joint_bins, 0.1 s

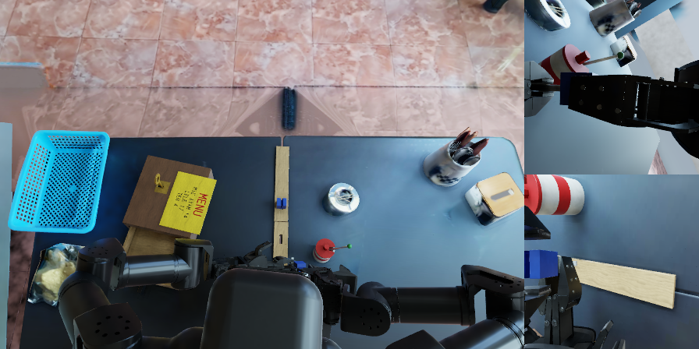R joints -56 -61 114 -141 82 8 59, 257 -101 123, 47 27 -84, -17 96 22, 43. L joints -38 39 -101 -90 11 -22 5, 281 -78 77, 18 -95 -24, -90 -7 -42, 6. Camera 40 -1 1257, 40 2 -92, 8 -100 1

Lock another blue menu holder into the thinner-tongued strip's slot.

128 129 128 129 128 128 128 106 128 128 128 128 128 128 128 0
